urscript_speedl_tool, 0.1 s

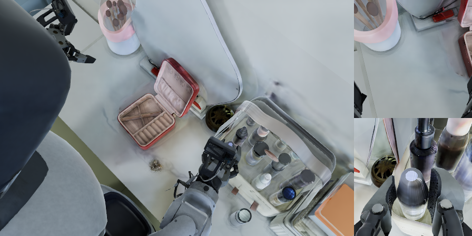R 141 838 245, 49 26 83, 86 0 -51, 36. L -261 796 541, 71 58 40, 50 -1 -87, 121. Camera 1021, 0 93 36, 100 0 0

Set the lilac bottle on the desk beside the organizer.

speedl(in_tool([0.072, 0.000, -0.022, 0.00, 0.00, 0.00]), a=5) # right
rq_move(199) # right
speedl(in_tool([0.000, 0.000, 0.000, 0.00, 0.00, 0.00]), a=5) # left
rq_move(0) # left
